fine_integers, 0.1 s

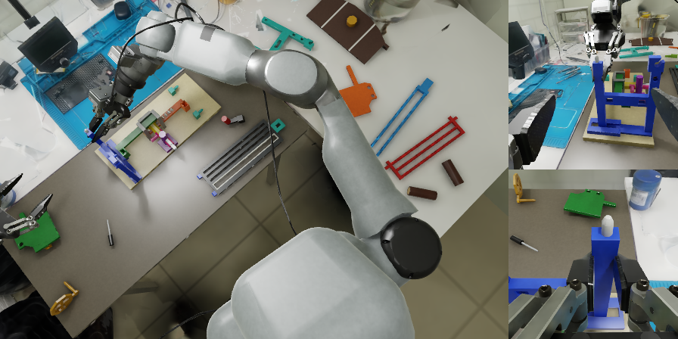R 593 181 151, -17 84 -51, 98 20 0, 18. L 526 328 213, 40 -90 -17, -91 -41 -1, 79. Camera 98 34 1074, 22 -14 -96, -55 -84 0
59305,18096,15119,-13982,-17179,-8034,1789,52634,32816,21315,16614,-10903,14047,7927

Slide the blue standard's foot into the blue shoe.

60077,18105,15022,-14061,-17192,-8140,0,52647,32844,21315,16618,-10914,14055,8029
